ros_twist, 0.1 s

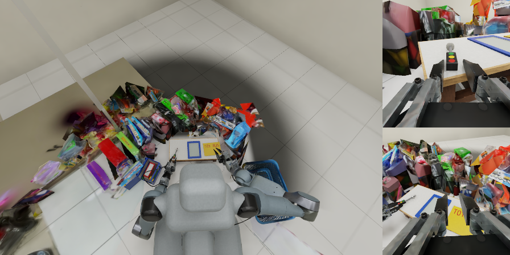R 403 -155 365, 80 47 -37, 50 -86 0, 20. L 428 171 133, 94 -34 -10, -34 -94 0, 31. Camera -85 35 1647, 47 -1 -88, -3 -100 -1

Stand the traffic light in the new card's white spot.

right_twist: {linear: {x: 0.000, y: 0.000, z: 0.000}, angular: {x: 0.00, y: 0.00, z: 0.00}}
right_gripper: {position: 0.021}
left_twist: {linear: {x: 0.001, y: 0.003, z: 0.001}, angular: {x: 0.00, y: 0.00, z: 0.00}}
left_gripper: {position: 0.025}
